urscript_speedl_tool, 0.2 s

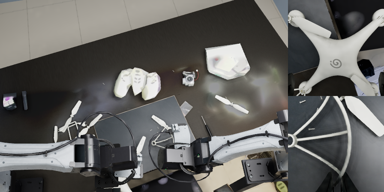R 93 972 253, -25 89 38, 96 19 19, 11. L -96 889 166, 16 99 3, 3 2 -100, 97. Camera 1010, -1 90 43, 100 1 0

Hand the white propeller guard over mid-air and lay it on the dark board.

speedl(in_tool([-0.007, 0.004, 0.017, 0.00, 0.00, 0.00]), a=5) # right
rq_move(242) # right
speedl(in_tool([0.001, 0.000, 0.029, -0.02, -0.07, 0.03]), a=5) # left
rq_move(1) # left
